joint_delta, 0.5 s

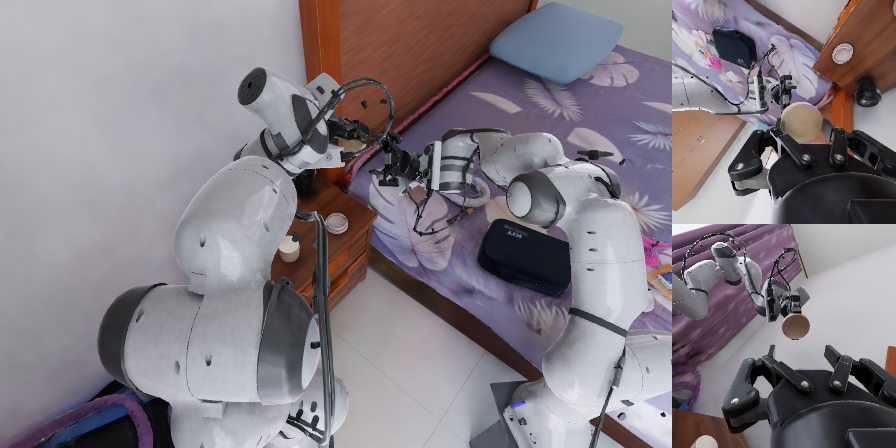R joints 5 50 8 -89 105 59 4, 566 64 353, -30 73 62, 83 -13 55, 89. L joints -19 -23 7 -133 -39 139 30, 532 125 427, 42 -55 -72, 41 83 -39, 73. Camera -208 215 1053, 62 -5 -79, -7 -100 0

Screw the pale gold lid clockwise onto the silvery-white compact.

R501359493251582673508499 L531612494560596483420460
